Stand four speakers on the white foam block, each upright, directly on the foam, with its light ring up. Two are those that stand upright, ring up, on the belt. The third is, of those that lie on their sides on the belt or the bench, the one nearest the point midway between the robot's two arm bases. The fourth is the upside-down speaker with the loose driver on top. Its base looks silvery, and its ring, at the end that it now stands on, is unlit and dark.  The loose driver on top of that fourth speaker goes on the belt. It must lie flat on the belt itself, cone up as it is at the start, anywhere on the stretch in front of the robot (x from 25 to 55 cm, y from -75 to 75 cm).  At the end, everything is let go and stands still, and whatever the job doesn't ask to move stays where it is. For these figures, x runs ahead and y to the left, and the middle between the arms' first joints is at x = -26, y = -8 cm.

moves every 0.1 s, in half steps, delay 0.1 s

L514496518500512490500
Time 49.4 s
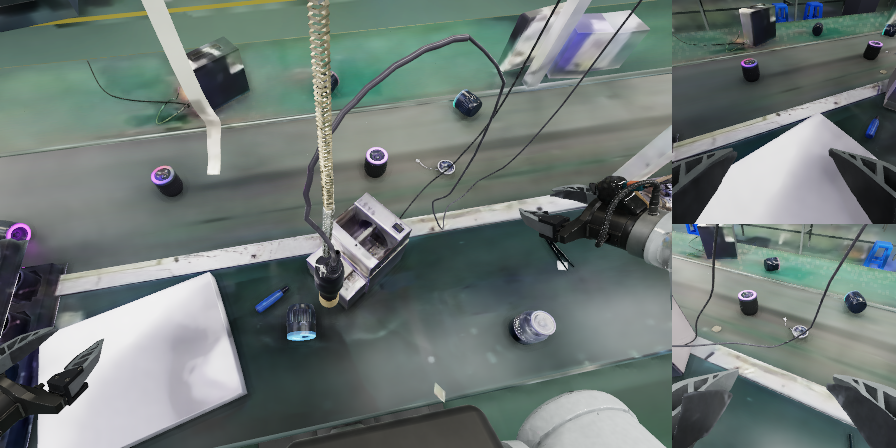C562 R595633334458558570585498553079e619626217 L399633274521557579597498476079e425627167

L526494536501522478500
L545490567497532466500
L562486592496538458500e392462574
L572486605497538460500e392454587
L572496605493536465500
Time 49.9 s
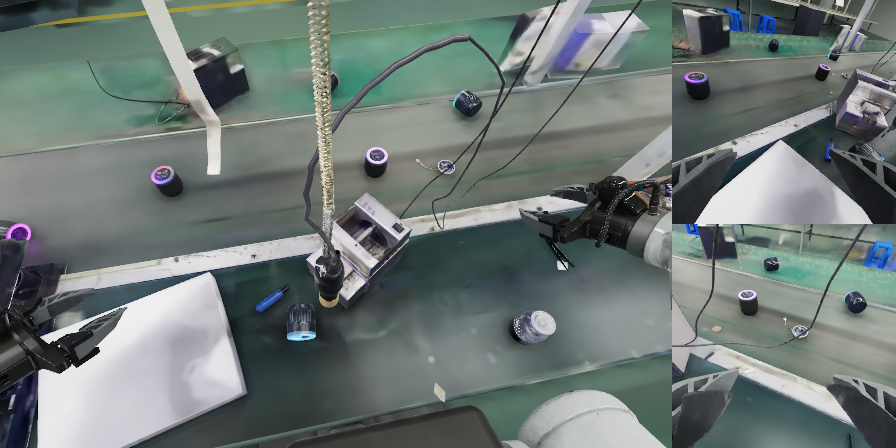C562 R595633334458558570585498553079e619626217 L412630292556546569583471451079e409621179

L578498601492534470500
L575502597493528475500
L566508583496522482500
L557512564495518489500
L530514537495508496500
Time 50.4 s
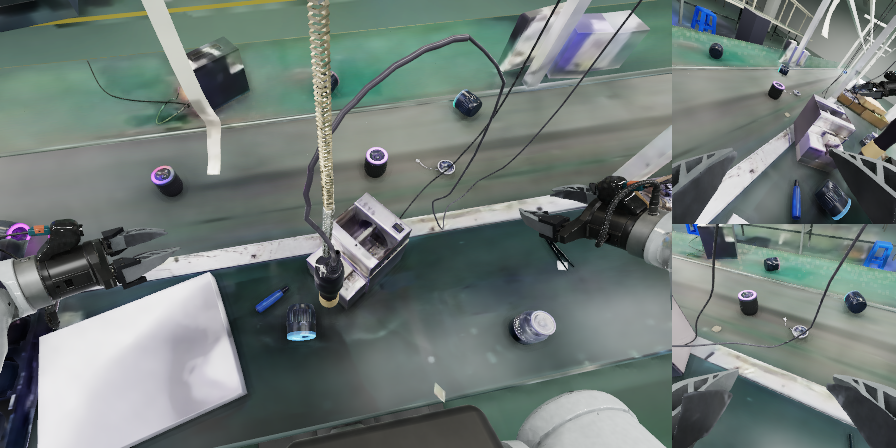C562 R595633334458558570585498553079e619626217 L432628315580532550559454434079e392602203

L519516529494506501500e486332574
L523508529498506496500e494340580
L545532543492512501500e511382617
L572536565492516497500
L590530583495518496500
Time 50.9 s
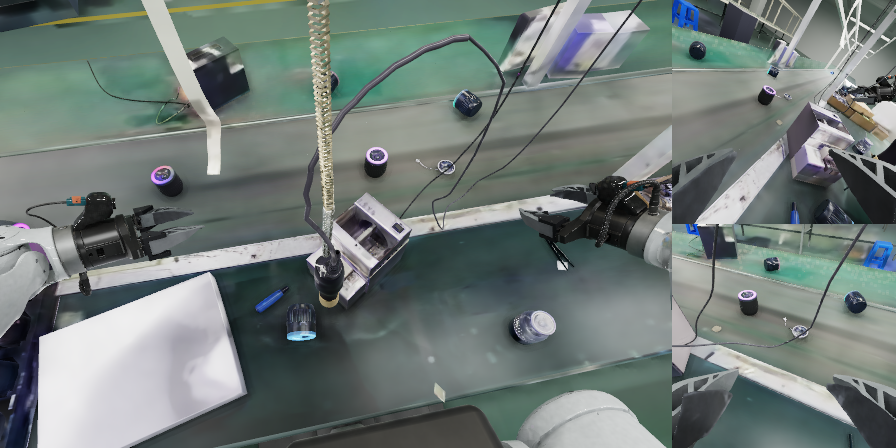C562 R595633334458558570585498553079e619626217 L444630329586530542552450430079e393575230

L598536583498516499500
L599536585502512501500
L600538583504508505500
L600538580507508507500
L602540577507506510500e556528583
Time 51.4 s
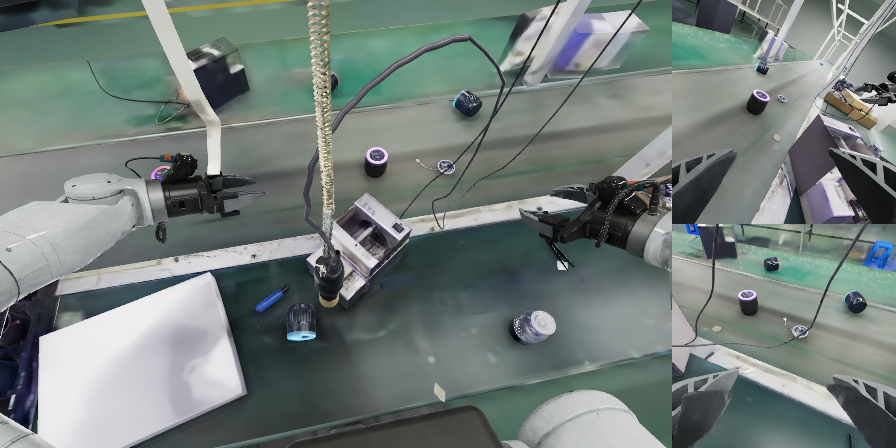C562 R595633334458558570585498553079e619626217 L469638351588532536547455424079e407574259

L604542575511502513500e561530576
L606544572514500515500
L605548569514498518500
L606552565518496520500
L607554560520494524500
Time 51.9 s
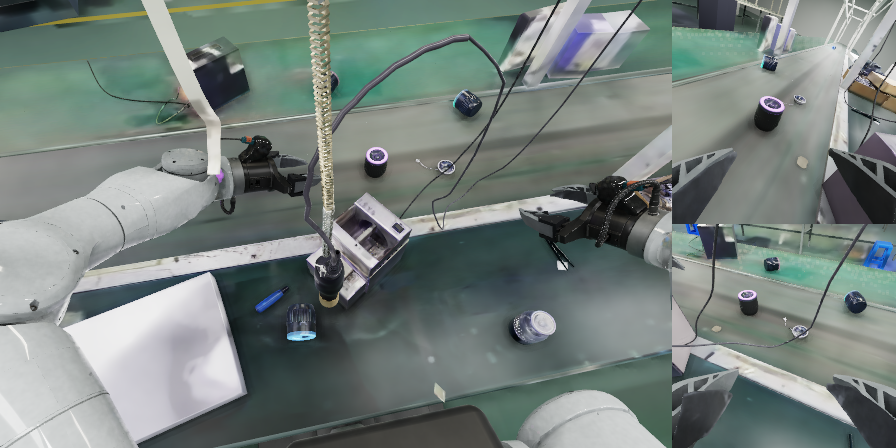C562 R595633334458558570585498553079e619626217 L493649368582540542554472421079e422579275

L603556555521492525500
L601556551523490526500
L577546536519492521500
L556536521514496518500e569506521
L522520514507498510500e542498511
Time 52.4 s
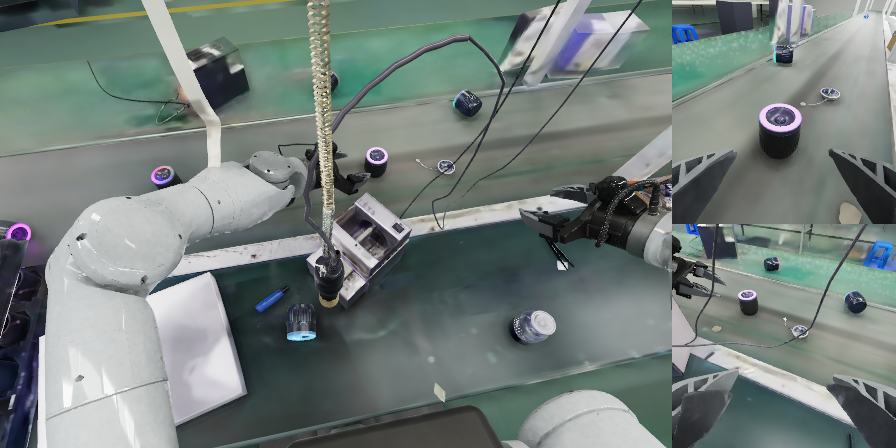C562 R595633334458558570585498553079e619626217 L514661380568547556564498423079e440583285

L506508502
L494498505
hold
hold
L514504515498494503500
L528510526493488507500
